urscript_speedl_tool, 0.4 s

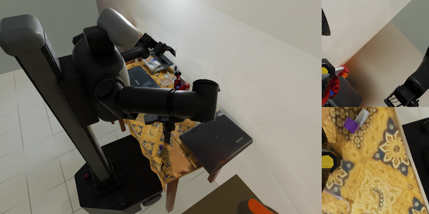R 28 918 596, -7 100 5, -19 -6 98, 24. L 66 657 991, 51 2 -86, -63 69 -36, 55. Camera 959, 0 74 67, 100 0 0

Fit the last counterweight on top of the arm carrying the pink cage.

speedl(in_tool([-0.016, 0.009, -0.005, 0.08, -0.06, -0.11]), a=5) # right
rq_move(187) # right
speedl(in_tool([0.000, 0.000, 0.000, 0.00, 0.00, 0.00]), a=5) # left
rq_move(103) # left
